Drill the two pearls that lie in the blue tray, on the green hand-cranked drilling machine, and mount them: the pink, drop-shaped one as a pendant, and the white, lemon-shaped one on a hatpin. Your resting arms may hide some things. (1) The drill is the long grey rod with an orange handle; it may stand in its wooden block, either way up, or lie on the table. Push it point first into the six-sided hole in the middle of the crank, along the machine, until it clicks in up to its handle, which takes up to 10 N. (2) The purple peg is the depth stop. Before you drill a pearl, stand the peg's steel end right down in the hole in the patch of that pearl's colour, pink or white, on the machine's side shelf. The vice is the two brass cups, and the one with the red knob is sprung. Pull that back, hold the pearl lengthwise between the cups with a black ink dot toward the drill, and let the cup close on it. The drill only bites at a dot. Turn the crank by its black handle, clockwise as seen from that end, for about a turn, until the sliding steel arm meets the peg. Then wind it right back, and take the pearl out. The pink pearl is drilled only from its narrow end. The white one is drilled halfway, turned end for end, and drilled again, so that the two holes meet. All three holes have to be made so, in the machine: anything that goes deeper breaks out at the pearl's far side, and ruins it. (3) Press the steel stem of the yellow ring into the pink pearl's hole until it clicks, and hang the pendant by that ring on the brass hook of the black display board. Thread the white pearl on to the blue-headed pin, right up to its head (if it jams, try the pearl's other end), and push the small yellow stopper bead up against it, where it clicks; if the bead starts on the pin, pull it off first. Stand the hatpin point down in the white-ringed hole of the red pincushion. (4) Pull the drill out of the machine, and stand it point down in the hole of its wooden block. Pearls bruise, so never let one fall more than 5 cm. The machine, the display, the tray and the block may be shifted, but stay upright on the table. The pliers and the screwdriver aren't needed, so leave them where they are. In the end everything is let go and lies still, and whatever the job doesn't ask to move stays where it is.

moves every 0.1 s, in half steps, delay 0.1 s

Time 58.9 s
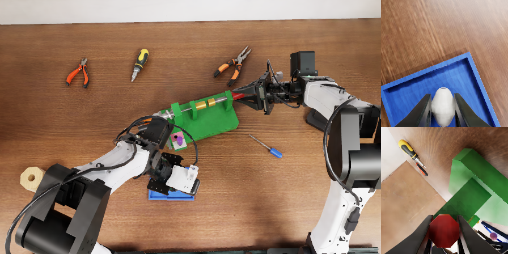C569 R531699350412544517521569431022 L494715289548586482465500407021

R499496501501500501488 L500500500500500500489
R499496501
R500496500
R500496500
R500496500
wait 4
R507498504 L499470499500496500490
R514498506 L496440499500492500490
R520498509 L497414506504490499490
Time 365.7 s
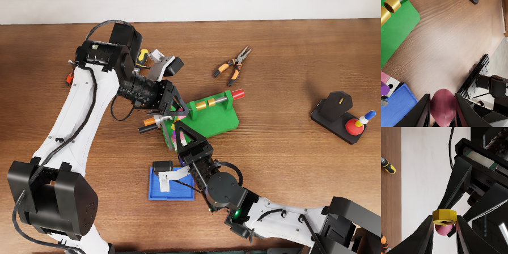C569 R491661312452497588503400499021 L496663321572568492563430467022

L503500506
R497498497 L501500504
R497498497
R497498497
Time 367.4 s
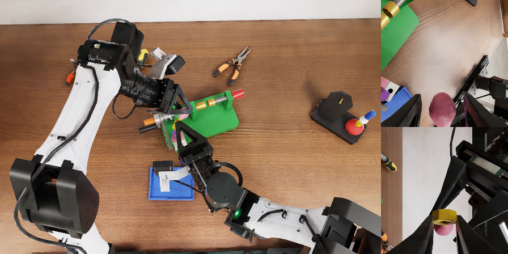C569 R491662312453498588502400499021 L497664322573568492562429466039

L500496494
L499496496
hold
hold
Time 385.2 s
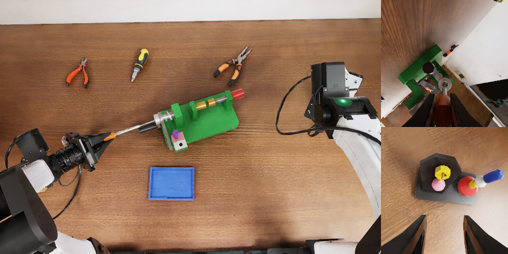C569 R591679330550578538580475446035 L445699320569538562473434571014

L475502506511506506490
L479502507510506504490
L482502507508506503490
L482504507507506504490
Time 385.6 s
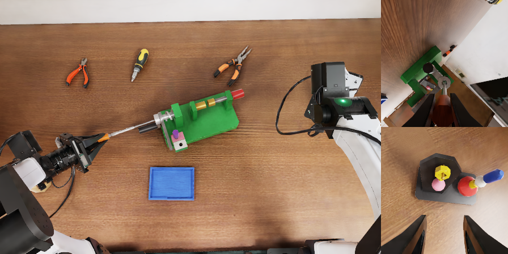C569 R591679330550578538580475446035 L441699319569537562474433569014

L482506507507506504490
L480508508506504506490
L486508508506504506490
L491510508506504506490
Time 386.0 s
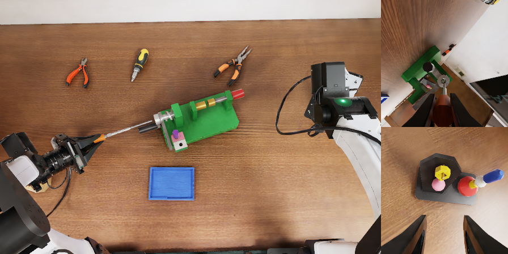C569 R591679330550578538580475446035 L439698318570537562475432569014

L496510510504504504490
L496510510
L496510510
L496510510
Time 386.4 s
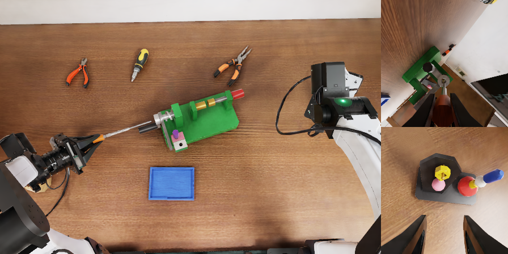C569 R591679330550578538580475446035 L438698318569536562476431568014

L499508507
L500504506
L501502504
hold
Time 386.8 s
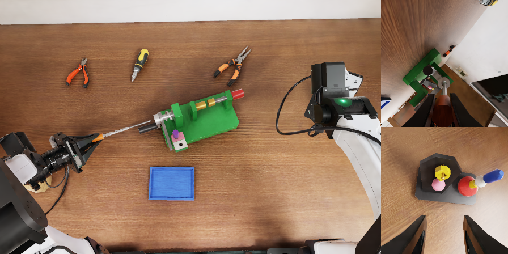C569 R591679330550578538580475446035 L438699319570536562476430568014

hold
hold
L476494507494500514490
L452484514490500527490
L435476525491502542490
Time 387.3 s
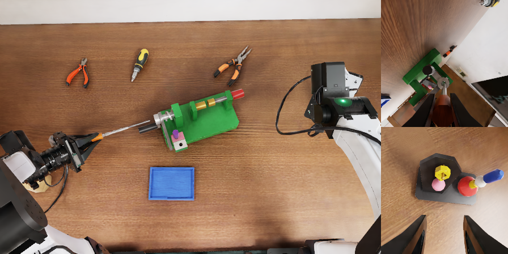C569 R591679330550578538580475446035 L437698320570539560477433570014

L426474531494502554490
L426472525491502557490
L426466517490500558490
L426458503490500558490
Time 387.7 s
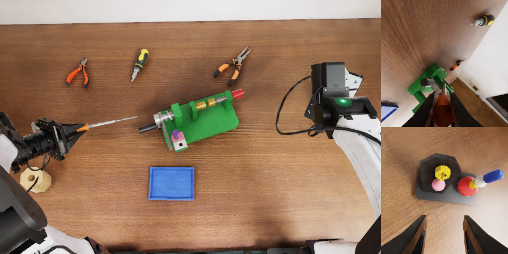C569 R591679330550578538580475446035 L427694325561556556493434575014

L428450493490500558490
L428448481488500559490
L427446474490500561490
L427446469490500561490
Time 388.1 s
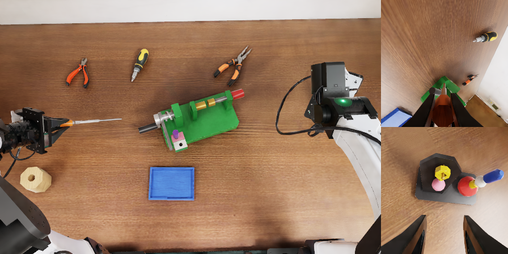C569 R591679330550578538580475446035 L418687324546573550509440579014

L427444463488500559490
L428444462487500561490
L427442460487498561490
L428440456486498559490
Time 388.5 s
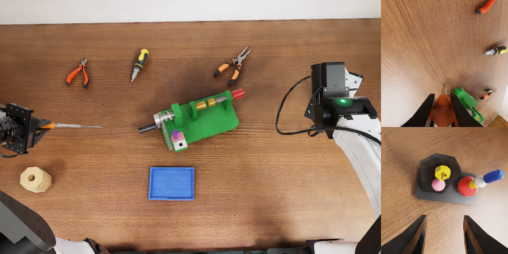C569 R591679330550578538580475446035 L410679320527586544525450583014

L429440452486498559490
L434440445486498559490
L437440439484498561490
L445442430484498561490
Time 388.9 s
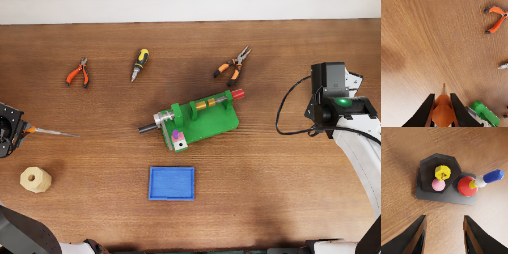C569 R591679330550578538580475446035 L402672314505592538537463585014

L451442425484498561490
L464452423484498555490
L475468426481496547490
L480484432481496538490
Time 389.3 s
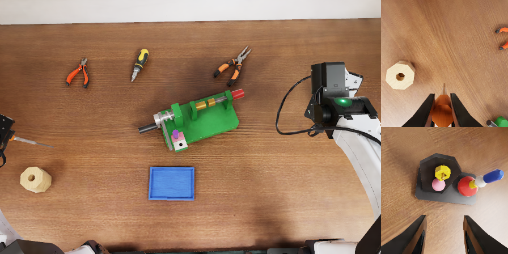C569 R591679330550578538580475446035 L396663306480592535545477586014

L485492445484496530490
L490498453486498525490
L492502460489498523490
L493504465490498521490
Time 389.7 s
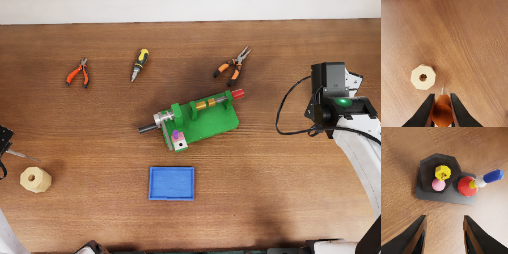C569 R591679330550578538580475446035 L394661299469590529547488588014

L493502467493498521490
L493502467493498521490
L493500467493498521490
L494500472493498518490
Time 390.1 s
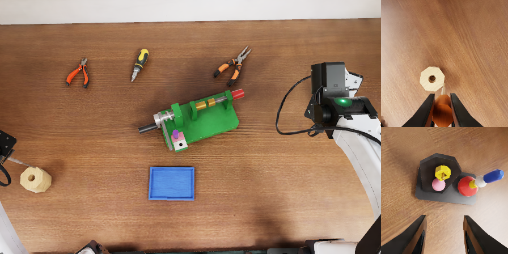C569 R591679330550578538580475446035 L394662296463589527548493588014

L494500477494498514490
L494500483496496510490
L497500486497496508490
L497498486497496508490
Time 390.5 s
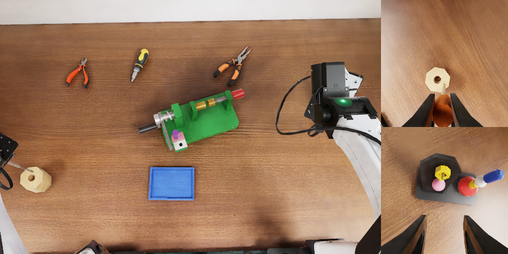C569 R591679330550578538580475446035 L394662294460588526548496588014

L497498486497496508490
L497496489499498507490
L497498494
hold
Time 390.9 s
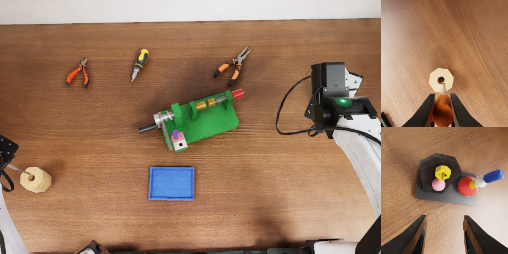C569 R591679330550578538580475446035 L393662293457587525547498588014

hold
hold
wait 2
L496514499
L489528497
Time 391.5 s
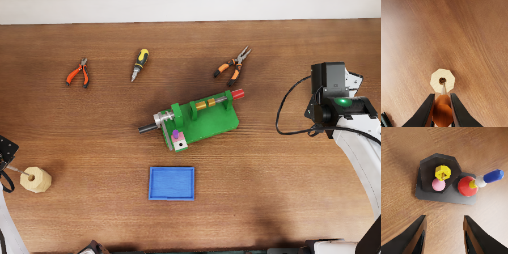C569 R591679330550578538580475446035 L393662293456586525547499588014

L492532494
L494528494
L496526496
L497528494
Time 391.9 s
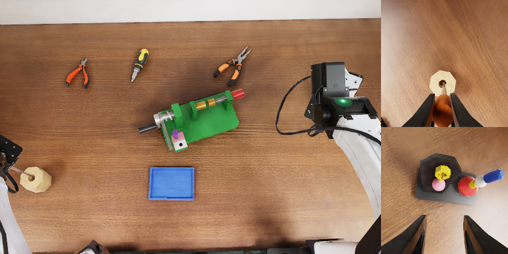C569 R591679330550578538580475446035 L392667293456586525548500588014

L499524493
L497520494
L496516496
L499518496
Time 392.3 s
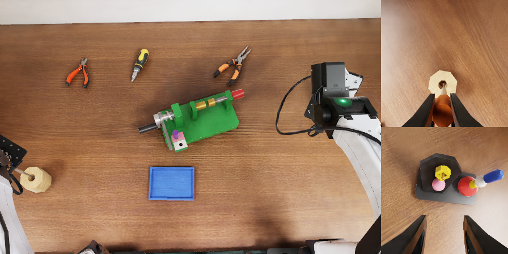C569 R591679330550578538580475446035 L392671293456586525548500587014

L497516494
L497514494
L497514497
L499512496
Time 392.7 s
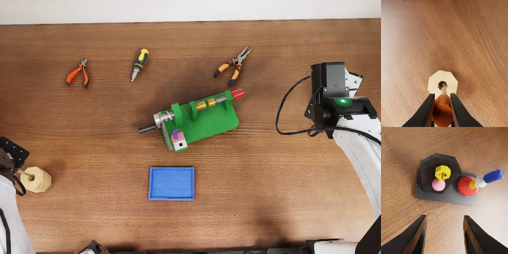C569 R591679330550578538580475446035 L392674293456586525548500587014

L497508494
L497504497
L497500497
L497500497
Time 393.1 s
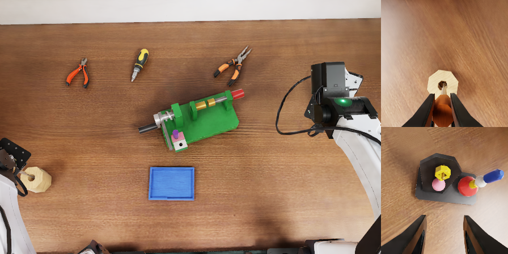C569 R591679330550578538580475446035 L393676293456586524548500588014

L496500496
L496500496
hold
hold
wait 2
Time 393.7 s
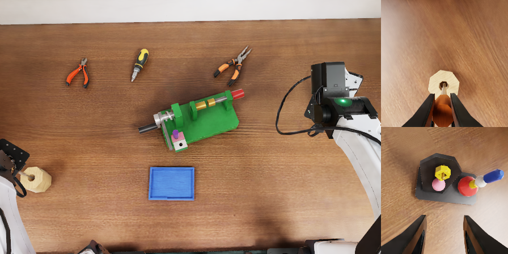C569 R591679330550578538580475446035 L392676292456587525548499588014

hold
L500508500
L500514500
L500518497
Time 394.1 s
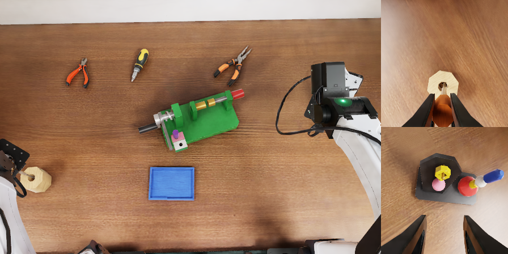C569 R591679330550578538580475446035 L392676293456586525548499588014

L500514497
L501514499
L500516500
L500512500
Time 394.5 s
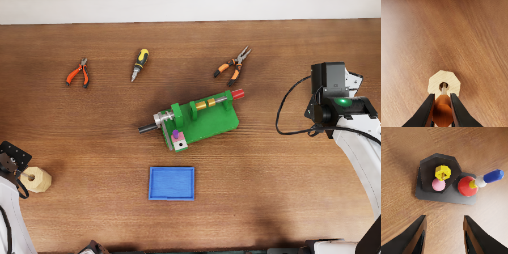C569 R591679330550578538580475446035 L392679292456586525548499588014

L500510500
L500508500
L500508500
L500504500
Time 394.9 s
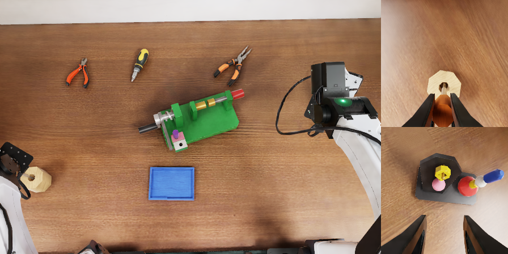C569 R591679330550578538580475446035 L392680292456586525548499588014

hold
hold
L500502500499498499532
L500502500499498499532
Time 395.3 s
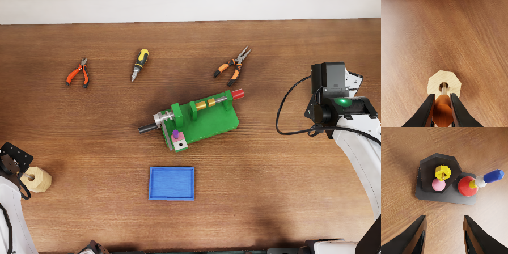C569 R591679330550578538580475446035 L392680292456586525548499588019

L500502500499498499521
hold
hold
hold
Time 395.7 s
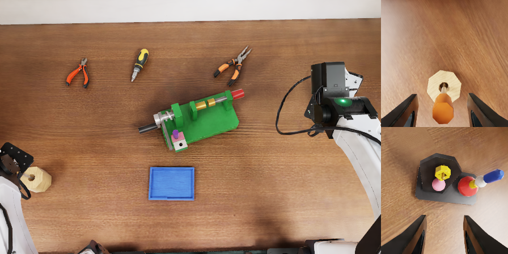C569 R591679330550578538580475446035 L392680292456586525548499588045

hold
hold
hold
L499496501
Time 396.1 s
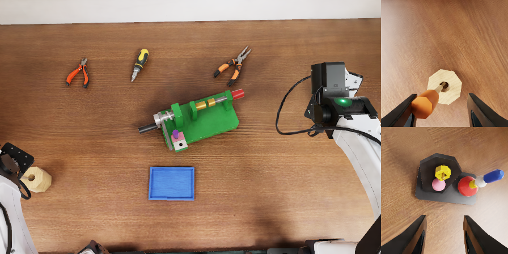C569 R591679330550578538580475446035 L392681292457587524548499588045

L499496501
L499496501
L499496501
L499496501
L499496501
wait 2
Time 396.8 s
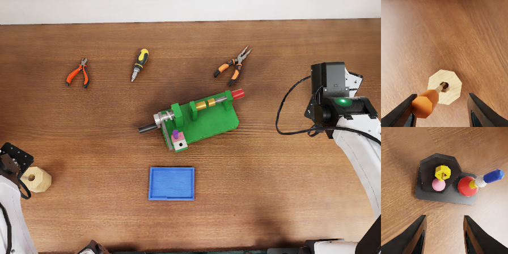C569 R591679330550578538580475446035 L392681292457587524547499588045

hold
hold
L503488497500502500515
L507476496500502500515
L511454494501502501508
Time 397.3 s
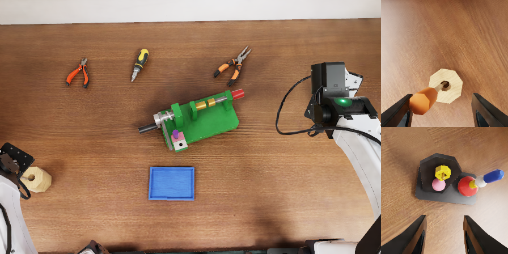C569 R591679330550578538580475446035 L392680291457587523547500588056

L514438494
L521416493506502506500
L525404494508502506500
L517430497508500506500
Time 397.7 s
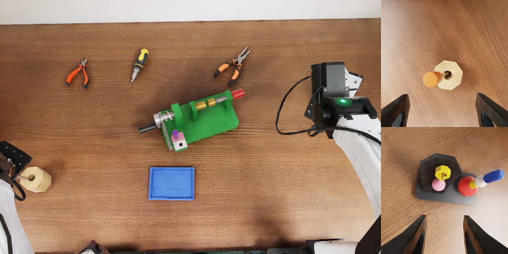C569 R591679330550578538580475446035 L395671289458588521547501588060

L506462503507500504500
L504490501
L504498501
L504498501
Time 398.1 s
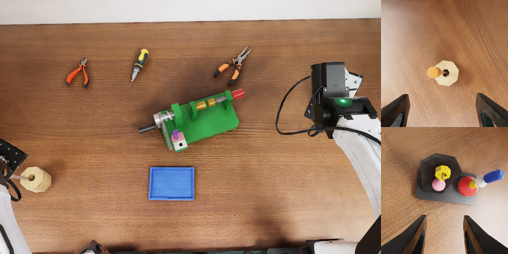C569 R591679330550578538580475446035 L396664289457587524547499588060

L504498501
L504498501
hold
hold
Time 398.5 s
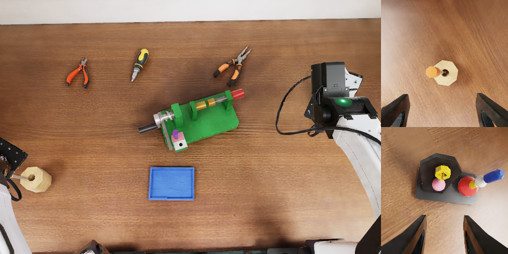C569 R591679330550578538580475446035 L397664289457587524547499588060

hold
hold
hold
hold
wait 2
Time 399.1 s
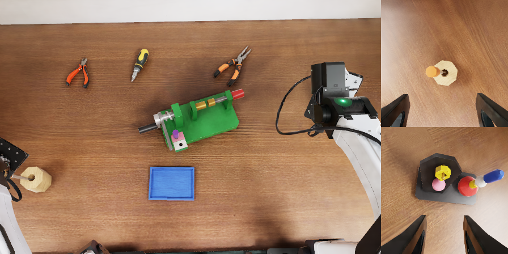C569 R591679330550578538580475446035 L397664289457587524547499588060

hold
hold
hold
hold
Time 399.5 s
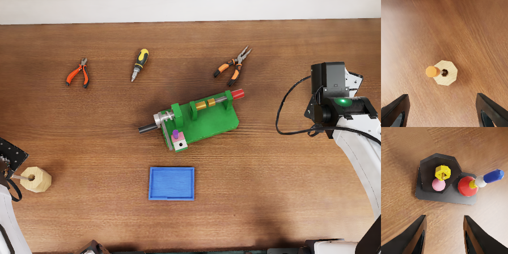C569 R591679330550578538580475446035 L397664289457587524547499588060

hold
hold
hold
hold
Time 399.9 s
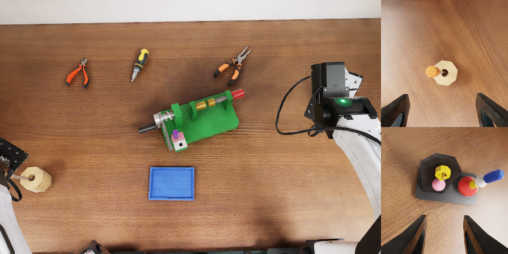C569 R591679330550578538580475446035 L397664289457587524547499588060

done
